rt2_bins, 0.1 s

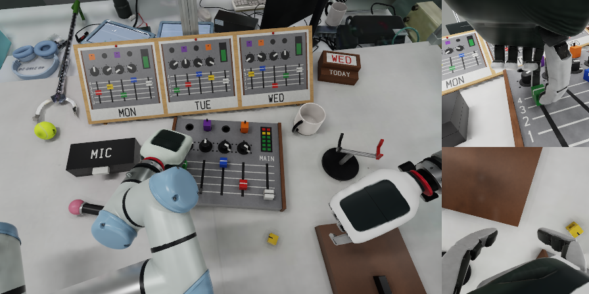R 208 -320 149, 0 0 -100, -26 97 0, 51, tips 30 98 208, 31 162 208, 11 102 144, -14 105 142, -31 108 141. L 473 84 70, 3 -1 -100, 98 -19 3, 24, tips -29 99 211, -31 138 211, -14 98 148, 10 103 143, 26 109 141. Camera 157 -4 779, 46 -5 -89, -12 -99 0

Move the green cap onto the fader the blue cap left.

0 128 128 128 128 128 128 111 128 128 128 128 128 128 128 128 128 128 128 128 128 128 128 128 128 127 128 128 128 229 128 128 128 128 128 128 128 128 128 128 128 128 128 128 128
